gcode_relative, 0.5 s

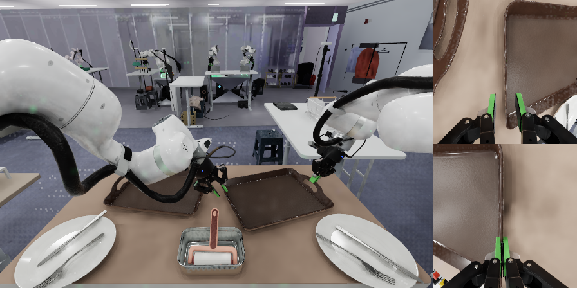R 608 -411 50, -14 48 -87, 24 -83 -50, 5. L 485 -5 89, 14 -48 -87, 25 -83 50, 32. Camera -113 -2 573, 90 2 -44, 2 -100 -1

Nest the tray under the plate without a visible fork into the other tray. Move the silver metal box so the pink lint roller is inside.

T1 G91 G1 X0.0 Y0.0 Z0.0 A0.0 B0.0 C0.0 S0.3
T2 G91 G1 X2.9 Y-20.1 Z-29.9 A0.0 B0.1 C0.6 S23.7
